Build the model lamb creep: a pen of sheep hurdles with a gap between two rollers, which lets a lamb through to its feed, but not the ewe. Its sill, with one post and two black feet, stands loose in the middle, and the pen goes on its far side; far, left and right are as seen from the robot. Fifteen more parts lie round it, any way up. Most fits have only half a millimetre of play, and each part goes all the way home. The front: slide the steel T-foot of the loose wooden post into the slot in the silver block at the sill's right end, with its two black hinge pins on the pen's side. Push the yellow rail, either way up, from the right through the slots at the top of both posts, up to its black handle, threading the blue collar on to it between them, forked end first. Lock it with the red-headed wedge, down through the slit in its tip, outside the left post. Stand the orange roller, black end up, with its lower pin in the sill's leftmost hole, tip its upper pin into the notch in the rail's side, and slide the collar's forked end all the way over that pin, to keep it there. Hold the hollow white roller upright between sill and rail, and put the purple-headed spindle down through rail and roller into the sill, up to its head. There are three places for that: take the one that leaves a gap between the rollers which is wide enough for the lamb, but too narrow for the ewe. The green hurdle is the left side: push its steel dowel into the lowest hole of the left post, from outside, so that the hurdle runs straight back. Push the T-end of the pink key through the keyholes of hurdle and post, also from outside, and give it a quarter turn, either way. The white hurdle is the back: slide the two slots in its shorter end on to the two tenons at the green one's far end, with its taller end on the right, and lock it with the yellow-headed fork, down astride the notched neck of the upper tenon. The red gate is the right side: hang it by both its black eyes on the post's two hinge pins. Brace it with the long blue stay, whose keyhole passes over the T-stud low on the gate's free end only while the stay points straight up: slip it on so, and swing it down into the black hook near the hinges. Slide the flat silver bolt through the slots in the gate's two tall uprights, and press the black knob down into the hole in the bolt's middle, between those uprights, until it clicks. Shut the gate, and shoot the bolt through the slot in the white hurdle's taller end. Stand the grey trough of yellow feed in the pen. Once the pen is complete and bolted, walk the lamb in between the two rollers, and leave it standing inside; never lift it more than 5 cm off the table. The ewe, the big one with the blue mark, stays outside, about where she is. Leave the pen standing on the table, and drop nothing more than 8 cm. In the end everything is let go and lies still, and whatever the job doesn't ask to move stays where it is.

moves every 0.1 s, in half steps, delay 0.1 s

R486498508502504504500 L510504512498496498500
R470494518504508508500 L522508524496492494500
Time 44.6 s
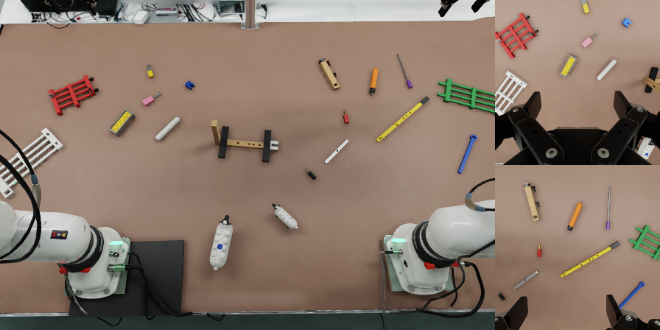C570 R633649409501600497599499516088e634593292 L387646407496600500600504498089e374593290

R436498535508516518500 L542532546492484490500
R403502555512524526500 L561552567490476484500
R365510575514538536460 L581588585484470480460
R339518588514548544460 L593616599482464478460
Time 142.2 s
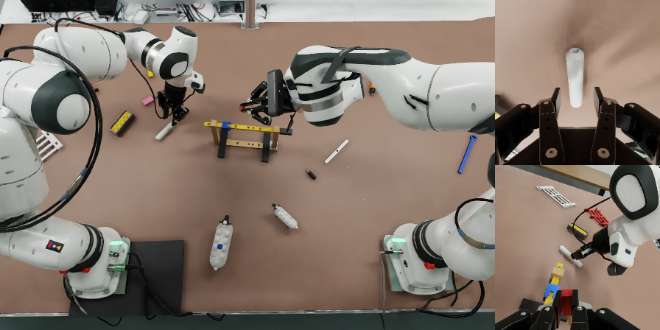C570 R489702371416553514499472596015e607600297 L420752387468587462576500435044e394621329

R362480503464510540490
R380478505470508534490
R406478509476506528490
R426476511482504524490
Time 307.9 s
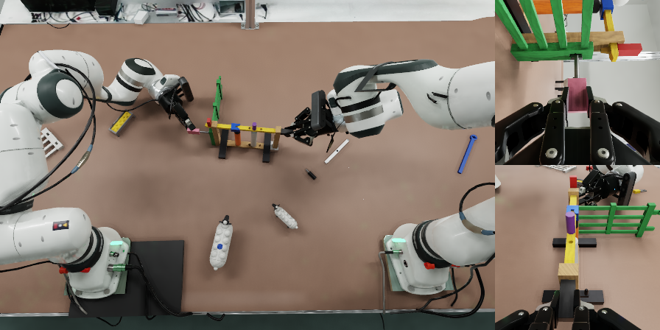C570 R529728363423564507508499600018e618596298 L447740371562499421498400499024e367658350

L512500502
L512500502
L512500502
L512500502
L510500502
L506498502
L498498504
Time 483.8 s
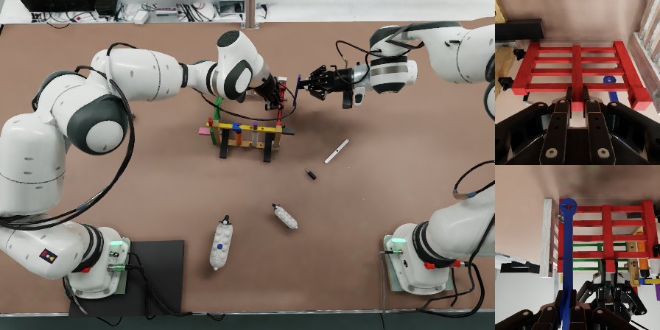C570 R541722407408537513486501401011e628608323 L527735393548587495513499599015e413630326

R486504528
R486504528
R486504528
R486506524
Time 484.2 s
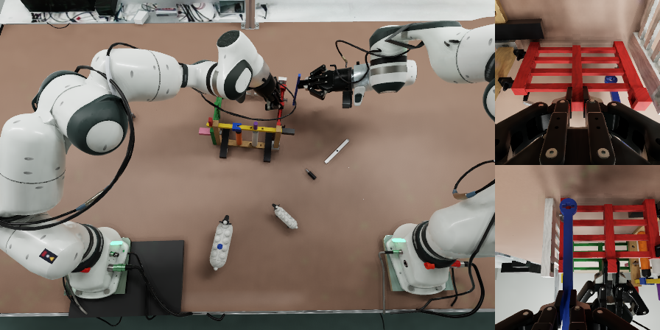C570 R541721408408536514486501401011e628609324 L527735393548587495513499599015e413630326

R488506516
R492506508
hold
hold
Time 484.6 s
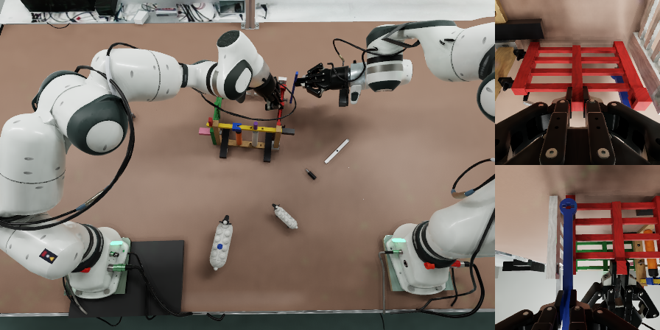C570 R539723410407535514485500401011e628611326 L527735393548587495513499599015e413630326

R506494498
R506494498
R504494496
R504494494
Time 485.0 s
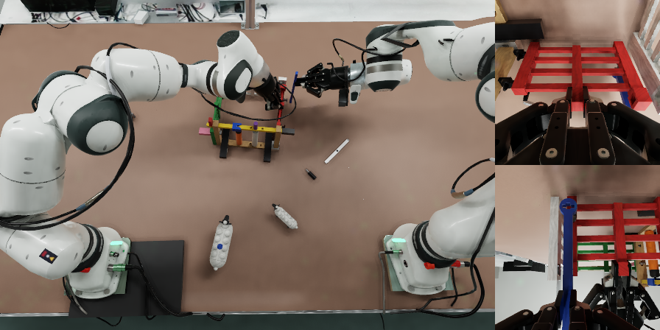C570 R539723411407535514485500401011e628612327 L527735393548587495513499599015e413630326

R502494494
R502494494
R502494494
R502496494
R502498494
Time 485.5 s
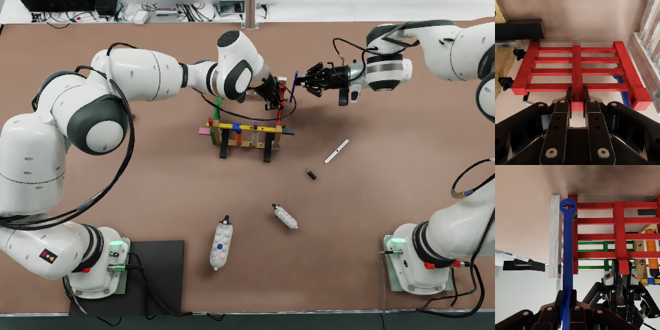C570 R539722411407535514485501401011e628611327 L527735393548587495513499599015e413630326

R504502492
R504502492
R502502494
hold
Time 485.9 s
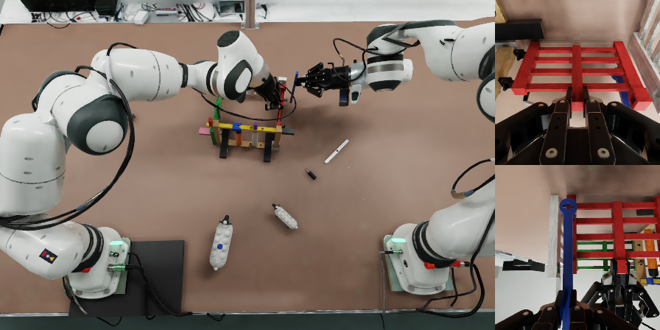C570 R539722410407535514485501401011e628611326 L527735393548587495513499599015e413630326

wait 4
R498502502500498500490
R496502502
R496502502
R496502502
R494502502
R494502504
R494502504
R494502504
R494502506
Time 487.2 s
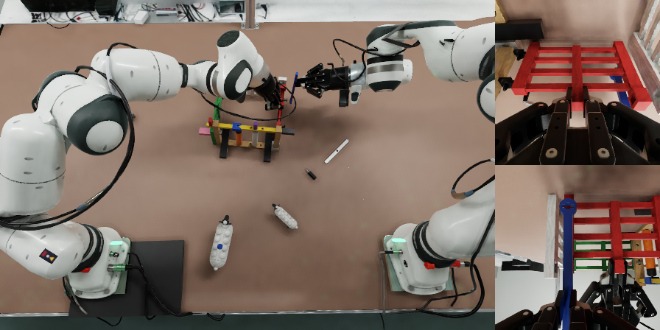C570 R539722409407535514486501401011e628611326 L527735393548587495513499599015e413630326

R494502506
R494502506
R494504508
R494504506
R494506506
R494508504
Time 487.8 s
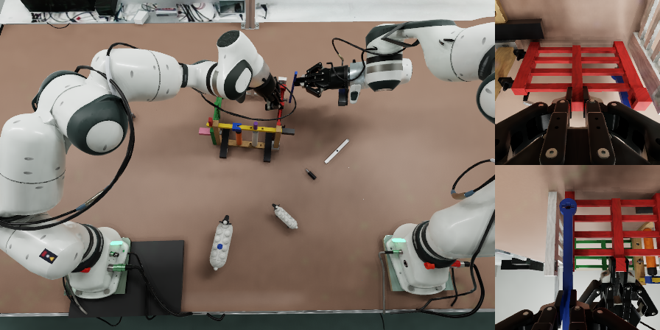C570 R538721410407535513486501401011e627611326 L527735393548587495513499599015e413630326

R496510504
R496510504
R496510504
R498510504
R498510502
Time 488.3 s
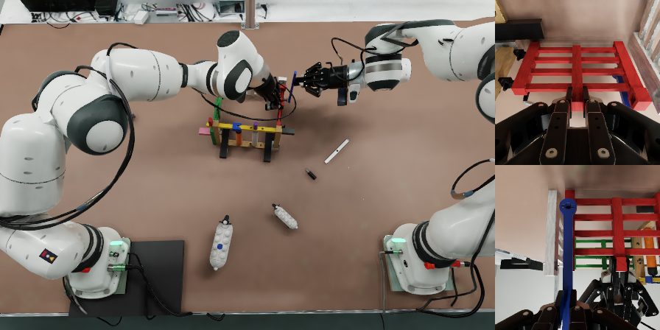C570 R538722410407535513486501401011e627611326 L527735393548587495513499599015e413630326

R498508502
R498504500
hold
hold
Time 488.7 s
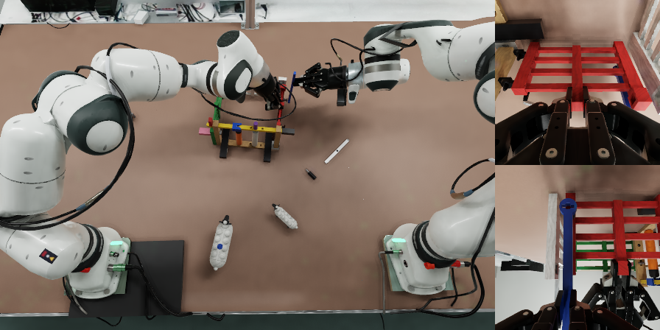C570 R537723410407535513486501401011e627612327 L527735393548587495513499599015e413630326

hold
hold
hold
hold
hold
hold
hold
hold
hold
hold
hold
hold
hold
R500498500
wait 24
R500500500498500498490
hold
hold
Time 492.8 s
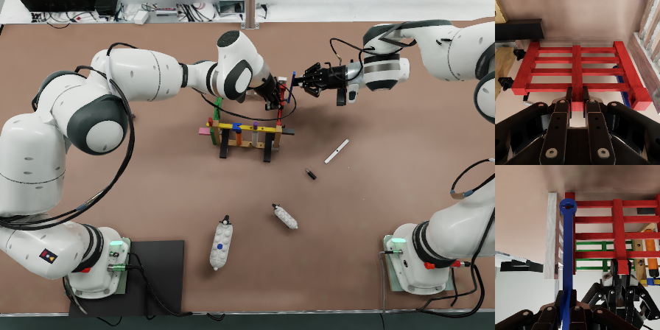C570 R537723410407536513486500401011e627612327 L527735393548587495513499599015e413630326

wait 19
R498500500
R496500500
hold
R496500502
